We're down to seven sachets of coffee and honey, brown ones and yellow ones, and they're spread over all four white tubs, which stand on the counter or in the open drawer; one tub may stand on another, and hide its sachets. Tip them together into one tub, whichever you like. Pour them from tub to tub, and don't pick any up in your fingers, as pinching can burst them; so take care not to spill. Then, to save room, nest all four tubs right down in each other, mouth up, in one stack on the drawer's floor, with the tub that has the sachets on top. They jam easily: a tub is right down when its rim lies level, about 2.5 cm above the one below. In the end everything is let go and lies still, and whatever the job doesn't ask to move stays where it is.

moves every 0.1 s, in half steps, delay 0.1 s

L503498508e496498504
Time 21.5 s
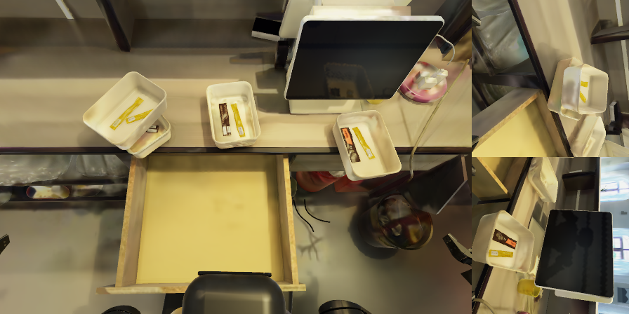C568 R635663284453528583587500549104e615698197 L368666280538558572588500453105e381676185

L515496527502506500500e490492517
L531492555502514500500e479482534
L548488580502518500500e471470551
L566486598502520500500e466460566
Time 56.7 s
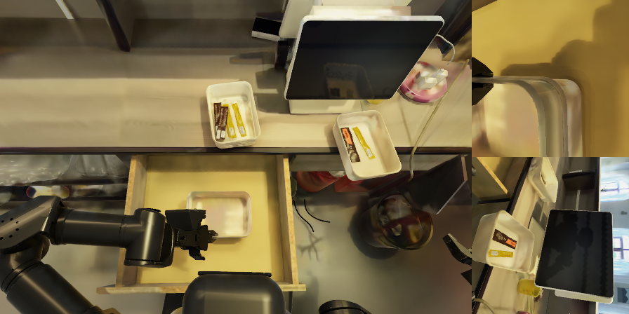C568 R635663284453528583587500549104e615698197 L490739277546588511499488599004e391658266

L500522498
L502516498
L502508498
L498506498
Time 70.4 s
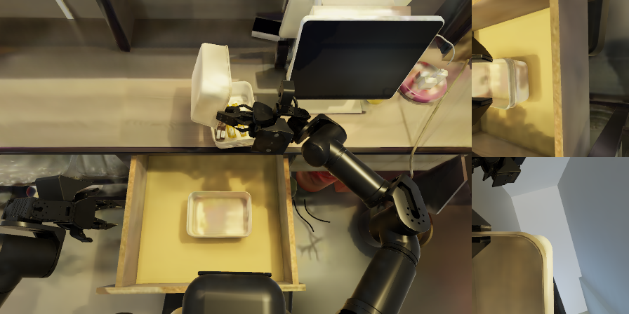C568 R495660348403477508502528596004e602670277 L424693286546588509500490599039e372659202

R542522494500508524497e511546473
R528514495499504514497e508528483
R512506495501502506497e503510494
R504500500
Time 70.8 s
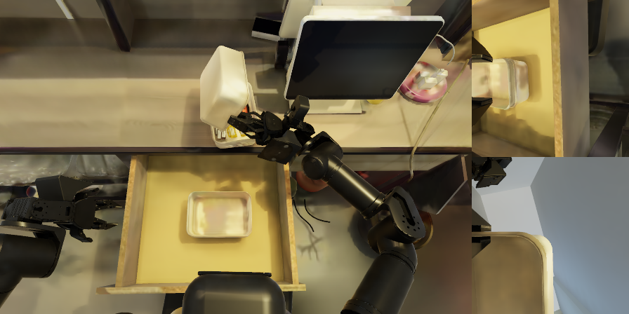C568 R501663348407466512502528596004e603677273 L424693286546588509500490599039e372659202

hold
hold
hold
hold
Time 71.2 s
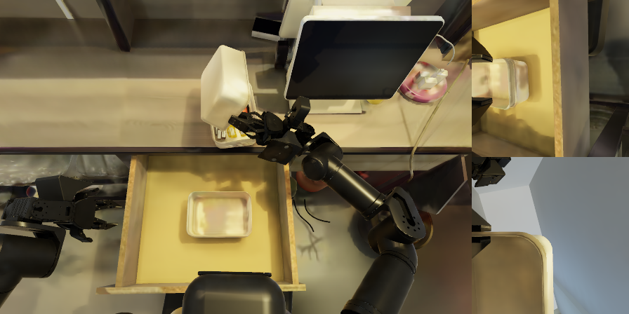C568 R501663348407465512502527596004e604677273 L424693286546588509500490599039e372659202

hold
hold
R497500494502498500497e500500500
R486500479506494495497e500496502
R472500460513488489497e500488504
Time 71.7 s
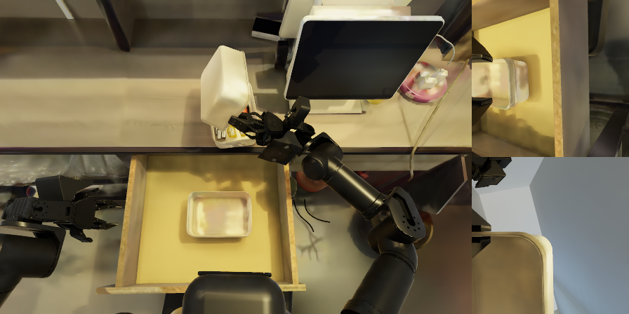C568 R500663346406466510501526597004e604676273 L424693286546588509500490599039e372659202

R460500440521482484497e501482508
R455504424526478479497e501476510
R451512408532472473497e501470510
R454522396537468468497e501466510
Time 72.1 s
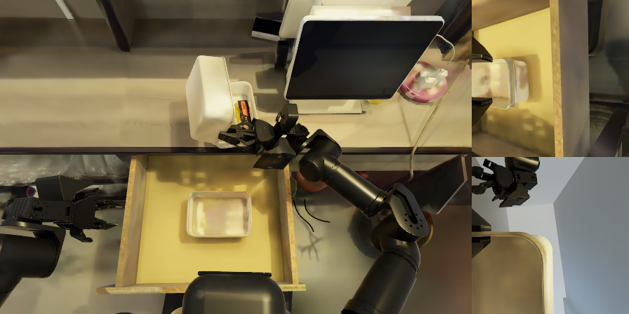C568 R493665334403478493491511599004e604673274 L424693286546588509500490599039e372659202

R459530389543468468497e501462510
R467544387547466465497e503458510
R481556387549462461497e503454510
R496564394550462459497e503452508
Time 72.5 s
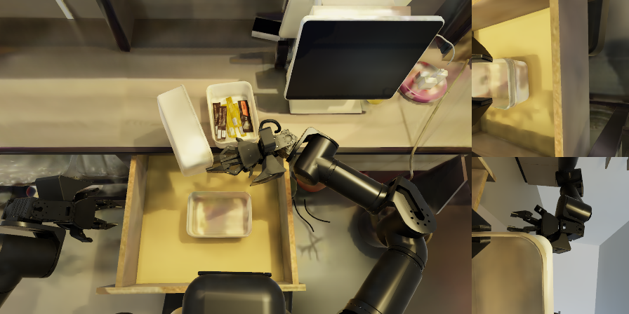C568 R485675308408514465462482591004e604664276 L424693286546588509500490599039e372659202

R511572407554464457497e505450506
R526578419556464456497e504448504
R538576436556464458497e504448502
R550574453556466458497e504448500
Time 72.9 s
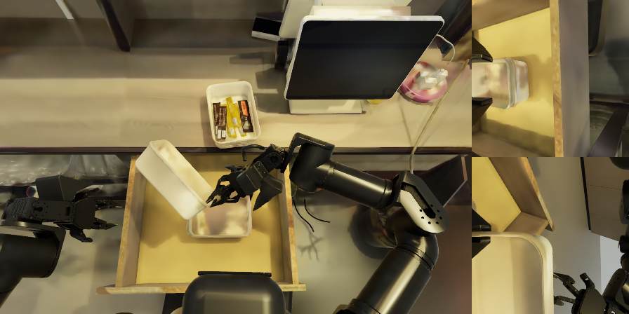C568 R489689293426552457436467570004e605655277 L424693286546588509500490599039e372659202

R557570470556468458497e506448495
R563560486554470461497e505448493
R564548498553472465497e505450491
R563538510551476467497e507454489
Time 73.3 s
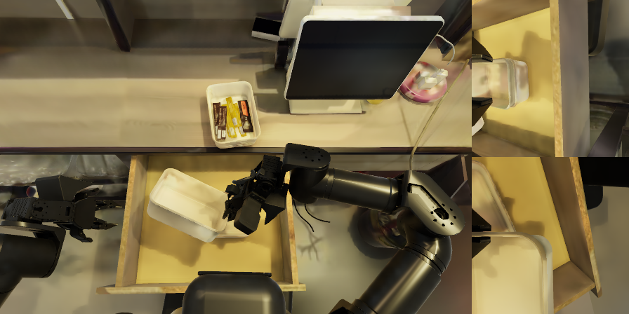C568 R502705288459587475412468534004e606644276 L424693286546588509500490599039e372659202

R560526518549478469497e505458489
R554516521545480472497e505462489
R548508523540482476497e503464488
R540502522534484481497e503468488
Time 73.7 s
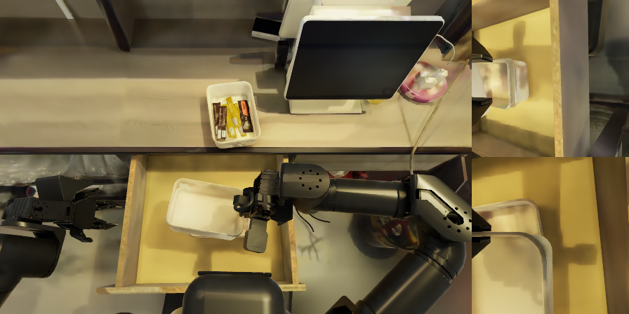C568 R514709292480598502403480511004e607637274 L424693286546588509500490599039e372659202

R532496521531486483497e503474490
R524494518525490488497e503480492
R517494512517494492497e503486494
R511498507510496495497e502492496
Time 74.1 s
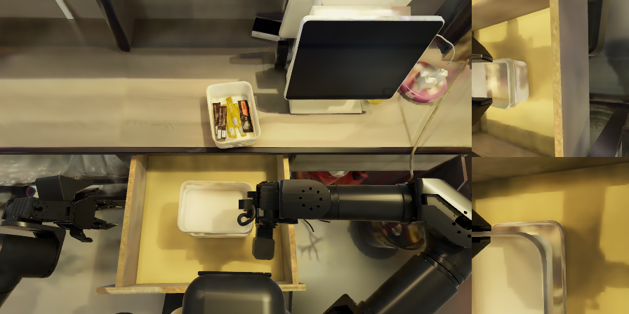C568 R519708296488598517401487501004e607633273 L424693286546588509500490599039e372659202

R504500504e500496498
hold
hold
hold
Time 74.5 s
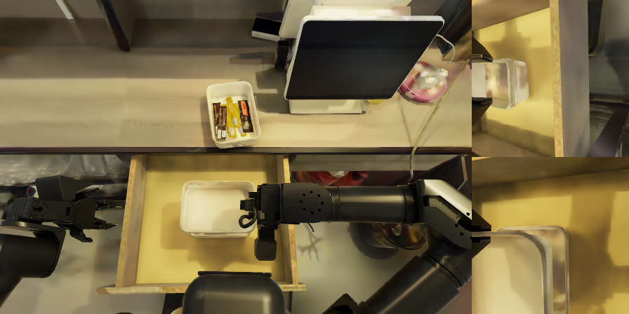C568 R520708297489597519401489499004e607632272 L424693286546588509500490599039e372659202

hold
R498512500
R498522500
R500530498
R500532498
R500534496
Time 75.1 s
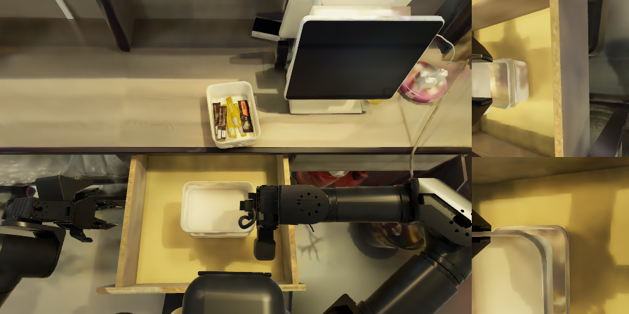C568 R520712297489597520401489499004e607633273 L424693286546588509500490599039e372659202

R500532496
R500532496
R500532498
R500532498
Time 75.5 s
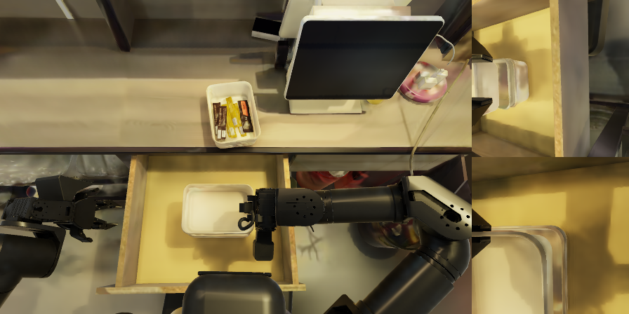C568 R520718297489597520401489499004e606636274 L424693286546588509500490599039e372659202

R500530500
R502530500
R502532500
R500532498
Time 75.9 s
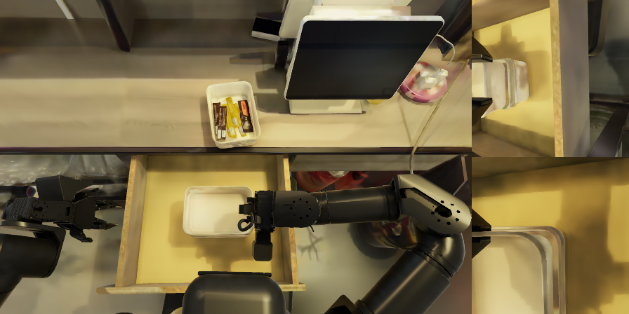C568 R520725297489597520401489499004e605639276 L424693286546588509500490599039e372659202

R500528498
R500528498
R500530500
R502532500
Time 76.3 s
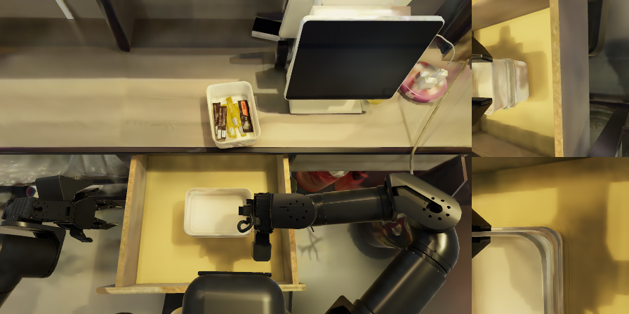C568 R520729297489597520401489499004e604641277 L424693286546588509500490599039e372659202

R502522500
R500522500
R498524500
R502522498
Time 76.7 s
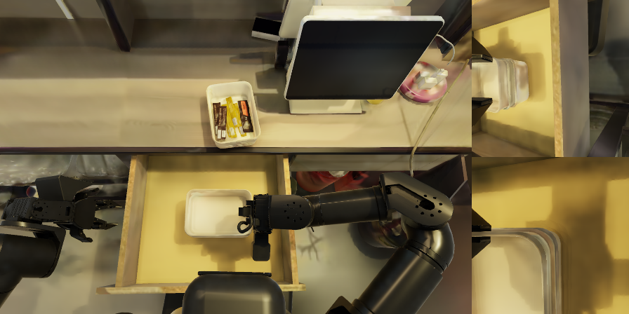C568 R520734297489597520401489499004e603643278 L424693286546588509500490599039e372659202

R502516498
R500510500
R500508500
R502506500500500498537
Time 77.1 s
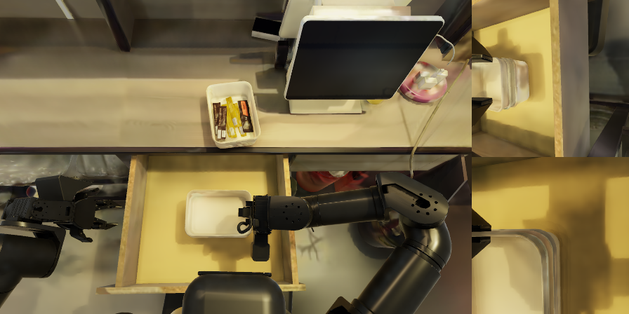C568 R520736297489597520401489499004e602644279 L424693286546588509500490599039e372659202

R502506498500500498537
R502504500500500500528
R500500500500500500510
hold
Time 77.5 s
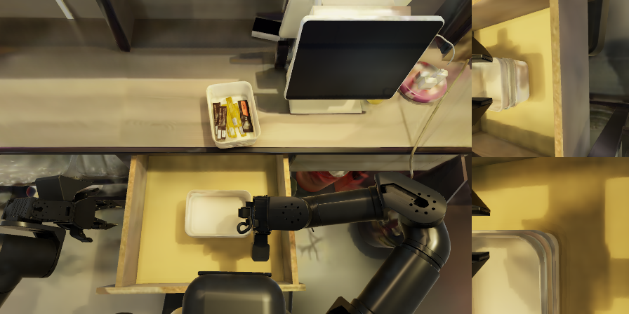C568 R520737297489597520401489499038e602644279 L424693286546588509500490599039e372659202

hold
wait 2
R500486500
R500474500
R496440517500504502500
